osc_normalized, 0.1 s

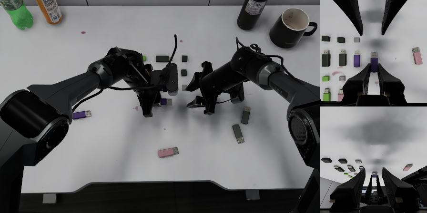R 346 -106 50, 0 50 -87, -100 1 1, 42. L 341 -10 37, -2 -33 -94, -100 0 2, 18. Camera 0 -1 852, 37 -2 -93, 0 -100 2

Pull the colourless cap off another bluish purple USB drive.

[0.001, 0.034, -0.030, 0.000, 0.000, 0.000, 0.15, 0.000, 0.001, -0.017, -0.001, -0.005, 0.005, 0.89]
